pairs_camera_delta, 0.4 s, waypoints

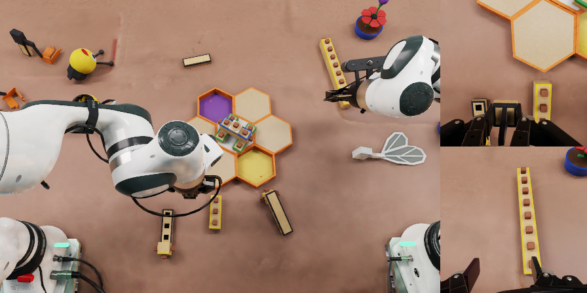R 363 -162 1062, -9 -20 98, 99 -15 6, 70. L -79 120 942, 0 37 93, 100 5 -2, 31. Camera 1042, -2 -36 -93

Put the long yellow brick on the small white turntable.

R: position x=+22 y=-23 z=+30 rotation rx=-2.2 ry=+1.0 rz=-1.4 grip=+1 | L: position x=+0 y=+0 z=+0 rotation rx=-0.1 ry=+0.0 rz=-0.1 grip=-31
